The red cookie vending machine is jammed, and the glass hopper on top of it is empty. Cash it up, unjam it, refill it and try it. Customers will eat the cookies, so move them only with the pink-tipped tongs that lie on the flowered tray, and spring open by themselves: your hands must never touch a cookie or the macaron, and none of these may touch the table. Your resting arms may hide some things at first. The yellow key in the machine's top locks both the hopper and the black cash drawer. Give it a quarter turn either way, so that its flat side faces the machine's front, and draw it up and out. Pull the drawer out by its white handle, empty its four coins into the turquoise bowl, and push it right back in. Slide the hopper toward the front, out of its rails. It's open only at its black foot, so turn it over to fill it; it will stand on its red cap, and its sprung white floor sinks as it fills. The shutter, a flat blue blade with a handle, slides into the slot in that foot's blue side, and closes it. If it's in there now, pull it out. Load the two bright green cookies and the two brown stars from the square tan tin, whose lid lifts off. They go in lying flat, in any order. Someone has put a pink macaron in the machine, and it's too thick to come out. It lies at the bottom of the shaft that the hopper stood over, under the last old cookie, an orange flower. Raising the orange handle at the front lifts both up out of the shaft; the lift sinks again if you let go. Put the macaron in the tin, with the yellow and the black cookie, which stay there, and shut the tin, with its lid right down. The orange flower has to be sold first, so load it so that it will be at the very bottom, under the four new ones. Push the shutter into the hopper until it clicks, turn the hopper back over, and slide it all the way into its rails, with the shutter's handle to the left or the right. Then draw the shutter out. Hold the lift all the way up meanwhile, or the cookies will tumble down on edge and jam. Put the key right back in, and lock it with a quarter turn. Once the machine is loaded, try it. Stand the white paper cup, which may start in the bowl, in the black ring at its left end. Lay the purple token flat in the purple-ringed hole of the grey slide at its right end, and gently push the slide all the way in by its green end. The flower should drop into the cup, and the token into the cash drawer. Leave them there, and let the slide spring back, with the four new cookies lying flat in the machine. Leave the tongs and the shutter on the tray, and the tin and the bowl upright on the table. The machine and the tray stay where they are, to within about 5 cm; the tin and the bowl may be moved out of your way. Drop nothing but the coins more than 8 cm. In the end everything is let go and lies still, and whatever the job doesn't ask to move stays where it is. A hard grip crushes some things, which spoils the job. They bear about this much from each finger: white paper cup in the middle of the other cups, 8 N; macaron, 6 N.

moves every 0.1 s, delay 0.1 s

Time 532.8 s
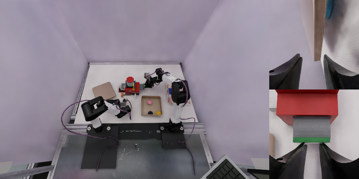C559 R525719392415553503505503600021 L443721352454524586512597479040

R482499503
R481499504
R481500505
R482500505
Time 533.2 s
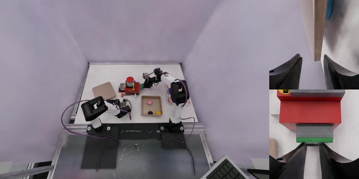C559 R521718391415552501504504600021 L443721352454524586512597479040

R486501506
R487501507502500500500
R488501507
R487502507
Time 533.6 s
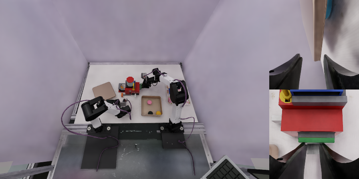C559 R518718391415552501504505600021 L443721352454524586512597479040

R486502508503499500500
R486502508503499500500
R489503509504499500500
R491503509503499500500
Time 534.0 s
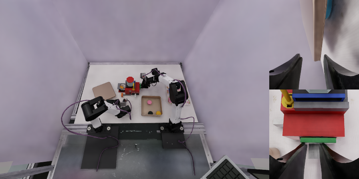C559 R516718390415552500504506600021 L443721352454524586512597479040

R493504510504500500500
R493504510504500500500
R494504510504500500500
R494504510504500500500
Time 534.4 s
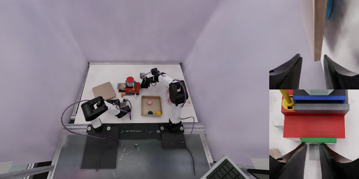C559 R515718390415552500504506600021 L443721352454524586512597479040

R494504510504499500500
R494504510504499500500
R494504509504499500500
R494503507504499501500
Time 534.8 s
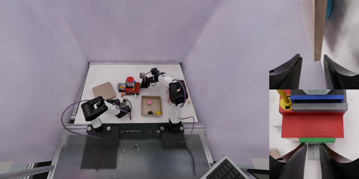C559 R515718391415553501505506600021 L443721352454524586512597479040

R494501505504499501500
R494501505504499501500
R494501505504499501500
R494501505504499501500
R494501505504498501500
R494501505504498501500
R494501505504498501500
R494501505504499501500
R494501505503499501500
R494501505504498501500
R500501504504498501500
R506501503504497501500
R515501502503497501500
R524501501503498501500
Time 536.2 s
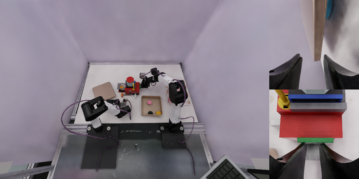C559 R516718391415553501503504600021 L443721352454524586512597479040

R532501500
R539501498
R543502495497500501500
R544502492496500500500
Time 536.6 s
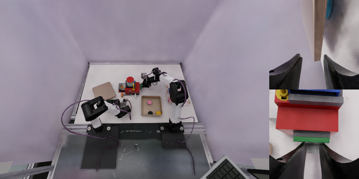C559 R521718393415552502501498600021 L443721352454524586512597479040

R543502489495500500500
R540501489494500500500
R534501488494500500500
R531501488494501500500
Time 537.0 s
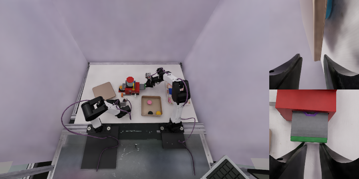C559 R530718394415553502501497600021 L443721352454524586512597479040

R527503487493501501500
R526503488493502501500
R524503488492502501500
R522503488492502501500
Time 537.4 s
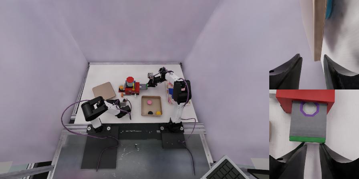C559 R534718394415553503500496600021 L443721352454524586512597479040

R522503489492502501500
R522503490492502501500
R519504490492502501500
R516504489492502501500
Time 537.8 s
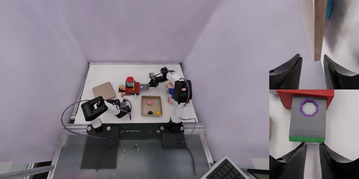C559 R536717395415552503500495600021 L443721352454524586512597479040

R515505488491503501500
R515506488491503500500
R515507487491503500500
R515506488491503500500
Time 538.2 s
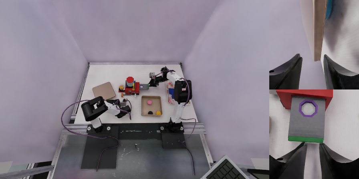C559 R536717395415552503500494600021 L443721352454524586512597479040

R514506488491503500500
R510506488492502500500
R504506489493501500500
R500505491495500500500
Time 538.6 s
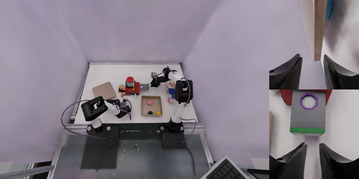C559 R540717393415552503503499600021 L443721352454524586512597479040

R499504494497500500500
R499503496
R499502498
hold
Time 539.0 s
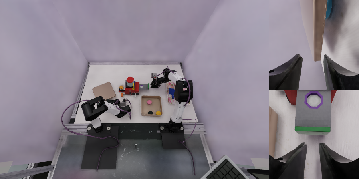C559 R540718391415552501503503600021 L443721352454524586512597479040

hold
R500499502
R500499502
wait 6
R501491500 L500503505501500499500
R503484498 L501505510
R505469498502501500500 L499507512
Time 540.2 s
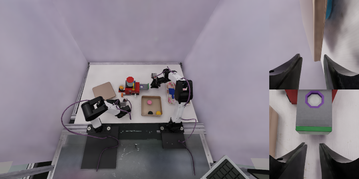C559 R540718391415552501503503600021 L443721353454524586512597479040

R508455500505502501500 L498507512
R508449502507502501500 L500506510
R519451496509509503500 L500506510
R527460486509515504500 L500507511
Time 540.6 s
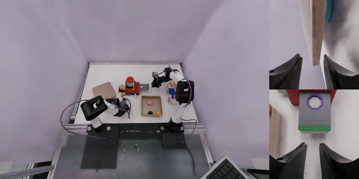C559 R542710391414551504505500600021 L442723356453523585512597480040

R525474483506514504500 L499507509
R527481483506516504507 L499507509
R525485486506516504507 L500506510500502498500
R526492481504516504505 L499506510499502498500
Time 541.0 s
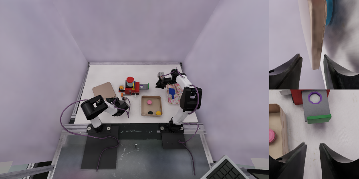C559 R551706383414548519521499598026 L441723358453522585512597481040

R529489480505518504500 L497506510
R531486481506518504500 L498506511499503499500
R528489480505517504500 L498506511499503499500
R529490478504517504508 L498506510
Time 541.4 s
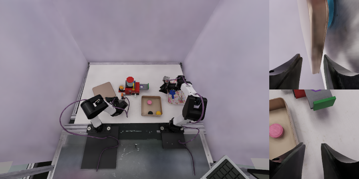C559 R561705374418545535539500592027 L438724360453523585511597480040

R529492477504517505508 L500505509
R527494477503516504506 L501505508500502498500
R528494477503516504500 L501505505
R525495479503514504500 L501505503
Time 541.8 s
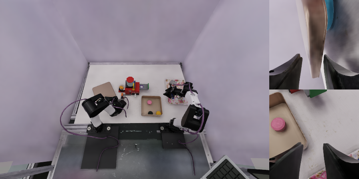C559 R570705366424541551556500583034 L437725362453523585511597480040

R521497481502512504500 L501504502
R517499481500510504505 L501500502500501499500
R512499483500508503505 L501498502501501500500
R511499485500507502500 L501496502502501501500
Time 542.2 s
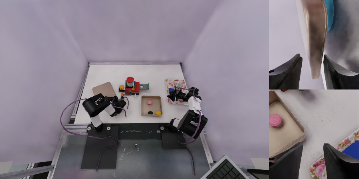C559 R577704361431537562567502574038 L438725362453523585511597480040

R509499488501505501500 L501492503504501501495
R506499491501504501500 L500489502505501501495
R503499493 L500490501505500501500
R500499495 L499489501505500502494
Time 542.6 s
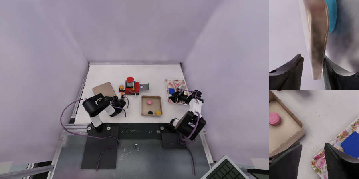C559 R580705358434536566572503570038 L438723363454520586509598482035

R499498497 L500488501506499501494
R499499497 L499489501505499501500
R499499497 L499490500505499501500
R499499497 L499491500504500502500
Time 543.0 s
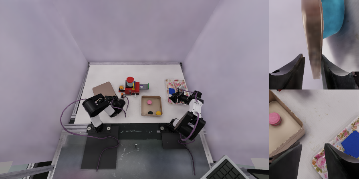C559 R580704358434536566572503570038 L438721363453517587508599485030

R499499498 L498494499503500501500
L499497499
L499498499502500500488
L499499499502500500488
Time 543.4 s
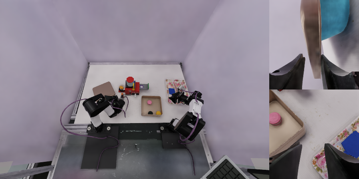C559 R580704357434536566571502570038 L438720363453515587507599487027

L499500499501500500491
hold
hold
hold
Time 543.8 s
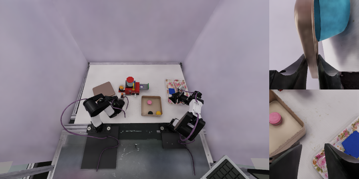C559 R580704357434536566571502570038 L437719363453514587507599488019

L500500499501500500491
L500500500500500500491
L500500500500500500493
L500500500500500500494
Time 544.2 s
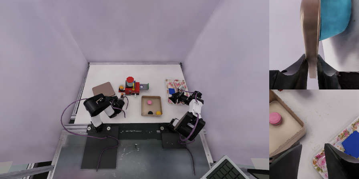C559 R580704357434536566571502570038 L437719363453514587507599488017

L500500500500500500494
L500500500500500500484
hold
hold
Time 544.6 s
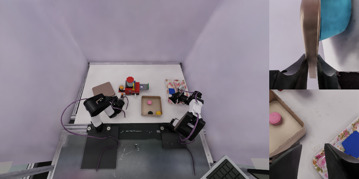C559 R580704357434536566571502570038 L437719363453514587507599488017

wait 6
L500493500
L500485499
L499476499499500501490
L499468499
L502462497500502501490
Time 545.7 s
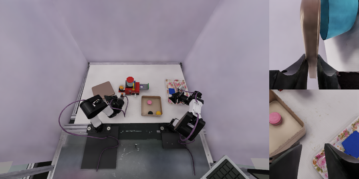C559 R580704357434536566571502570038 L437714363453513587508599490017

L506459496500504502490
L515452490502511504490
L524446483503518506490
L530444477504523507490
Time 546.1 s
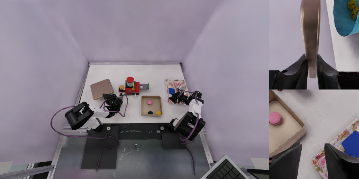C559 R580704357434536566571502570038 L440700360461510592510599494017

L528447474503524509490
L528455475502524511490
L530461478501525512490
L535469482501526512490
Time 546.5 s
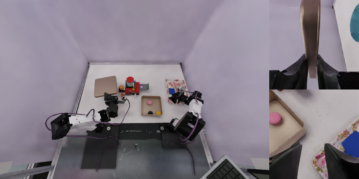C559 R580704357434536566571502570038 L449684351486502599509600499017

L539472485502527510490
L544477488502527507490
L547480490502529505490
L551485493502530502490
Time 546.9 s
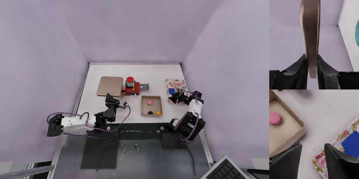C559 R580704357434536566571502570038 L458679346508500600501600500017

L553487494501532500490
L556489495501533498490
L558490494500534497490
L560491492500535497490
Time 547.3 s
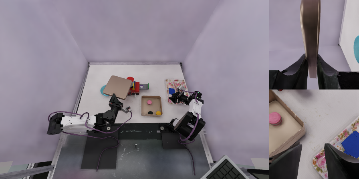C559 R580704357434536566571502570038 L469679344532502595497600499017

L560490491500536495490
L560490491501536495490
L559488491501536494490
L559486490501536493490
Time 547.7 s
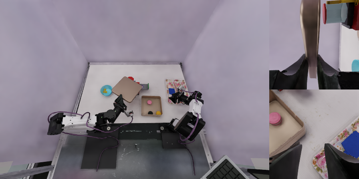C559 R580704357434536566571502570038 L482682342557505582494600498017

L559485488501536492490
L559482486501536491490
L559479485502537490490
L558477486501537490490
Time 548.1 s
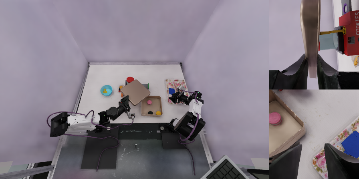C559 R580704357434536566571502570038 L494688342575511565489599495017

L559473485501538488490
L561478482500541490490
L565482476499544491490
L567489471498549492490
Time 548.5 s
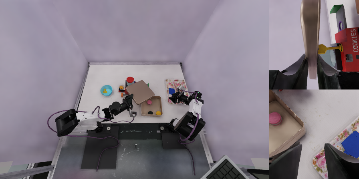C559 R580704357434536566571502570038 L501691348583514554488599492017

L568495465496552494490
L567503463494553496490
L563510460492552498490
L553510456492547499490
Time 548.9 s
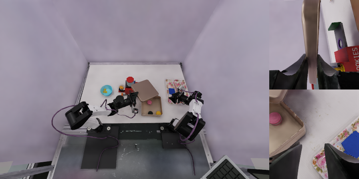C559 R580704357434536566571502570038 L512694353592515535487599493017

L544515456491542500490
L536518457490538501490
L535522458489536502490
L530521457489533502490
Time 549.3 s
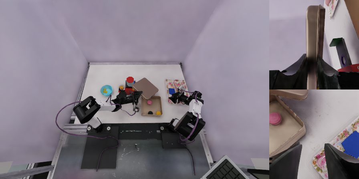C559 R580704357434536566571502570038 L518696355597514522486599496017

L524524456488529502490
L520527454487526502490
L519529454486525503490
L517532454485524504490
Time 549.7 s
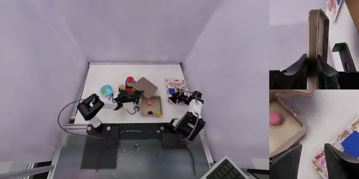C559 R580704357434536566571502570038 L520696356598511519488599500017

L516535453484524505490
L515538453483524507490
L514541452482524508490
L514541452482524508490
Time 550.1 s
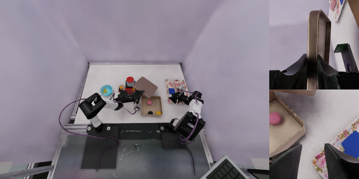C559 R580704357434536566571502570038 L521696357598509519490599502017

L514540452481524508490
L513540451481523508490
L513540451480523509490
L513540451480523509490
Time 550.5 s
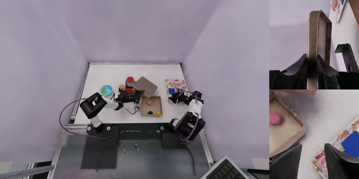C559 R580704357434536566571502570038 L521696357598509519490599503016

L513540451480523509490
L513540451480523509490
L513540451480523509490
L513540451480523509490
L513540451480523509490
L513540451480523509490
L513540451480523509490
L513540451480523509490
L500500500500500500490
hold
L501501498
L502502496
L502502495499503500490
L503502495499503500490
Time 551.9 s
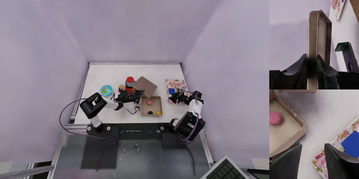C559 R580704357434536566571502570038 L521696358597509520490599504016

L503502494499503500490
R504499506504499498500 L503502495499503500490
R507498512507498495500 L502502495499503500490
R512497525514495491500 L502502495499503500490
R517496535520493488500 L502502495
R520494543525491486500 L502502496
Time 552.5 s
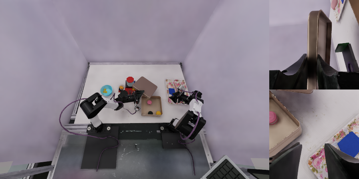C559 R583706361435535567570495571038 L521696357598509519490599504016

R521491547529490485500 L501502498
R519486549531489483500 L501502498
R516483548532488482500 L501502498
R512482546533487482500 L501502498
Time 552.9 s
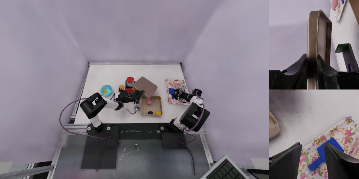C559 R589708372433529569564474573038 L521696357598508519491599504016

R509483543532487482500 L501502498
R504484540532488482505 L501501498
R501484537532488482505 L501501498
R496484534532488482505 L501501498
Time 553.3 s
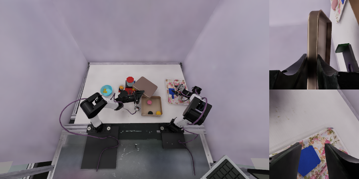C559 R591706383430522568551449569043 L521696357598508519491599504016

R493487529531489483500 L501501498
R488490524530489483500 L501502498
R484493520530489484500 L501501498
R482493518529489484500 L501501498
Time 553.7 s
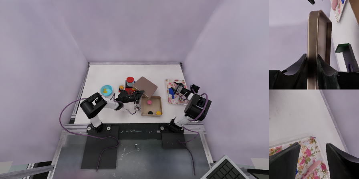C559 R589705390426515566537427557044 L521696357598508519491599504016

R481494517529489484500 L501501498
R478492511527491485500 L500501498
R475492506526492486500 L500501498
R469491496522494488500 L501501498
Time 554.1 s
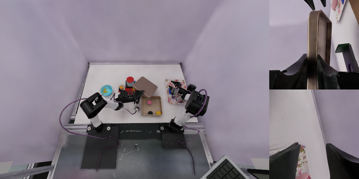C559 R583706393422510562523412543044 L521696357598508519491599504016

R466489490520495489500 L501501498
R464490483515498492505 L501501498
R465489480511501494505 L500501498
R471487482509503495500 L500501498
